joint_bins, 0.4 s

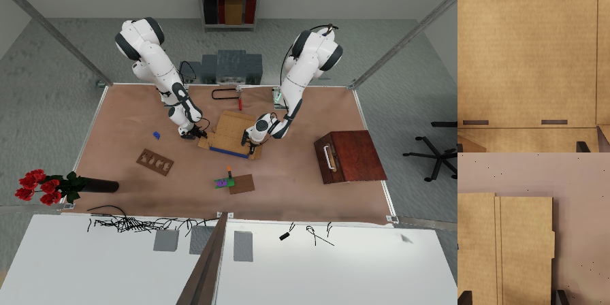R joints 38 22 4 -138 91 167 -34, 383 -205 22, 9 40 -91, -22 -89 -41, 70. L joints -22 28 -11 -122 11 151 62, 478 197 43, 0 -5 -100, -97 22 -1, 88. Camera 854 35 1063, -31 -2 -95, -2 100 -1

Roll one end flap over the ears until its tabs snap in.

125 128 131 128 128 129 128 201 128 128 128 128 128 128 128 255
